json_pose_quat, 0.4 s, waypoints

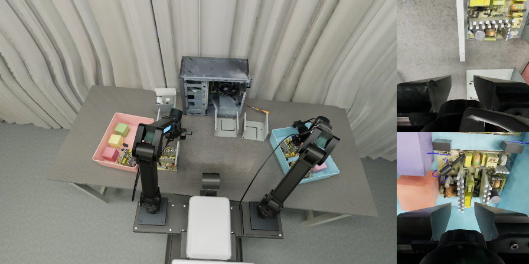R 395 -492 100, 26 8 -96, -31 95 0, 34. L 385 178 130, 27 -4 -96, 6 100 -3, 33. Camera -188 37 1146, 51 2 -86, 4 -100 0
{"right": {"position": [0.395, -0.492, 0.100], "rotation": [0.138, -0.157, 0.978, 0.021], "gripper": 0.034}, "left": {"position": [0.385, 0.178, 0.130], "rotation": [0.136, 0.027, 0.990, -0.017], "gripper": 0.033}}

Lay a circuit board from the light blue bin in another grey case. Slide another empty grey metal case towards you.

{"right": {"rotation": [0.138, -0.157, 0.978, 0.020]}, "left": {"position": [0.449, 0.048, 0.126], "rotation": [0.125, 0.012, 0.992, -0.013], "gripper": 0.034}}
